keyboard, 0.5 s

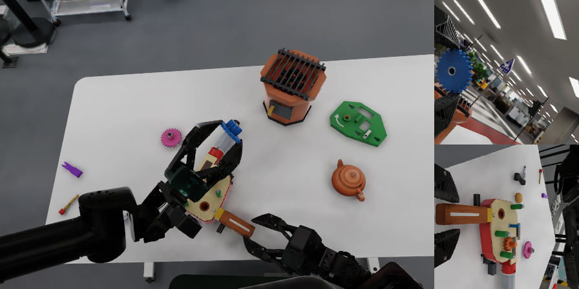R 9 794 142, -74 50 45, 52 0 85, 39. L -24 601 312, 69 -21 70, 58 74 -35, 63. Camera 854, -8 90 42, 100 9 0

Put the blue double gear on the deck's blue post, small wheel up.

L> f10 x41
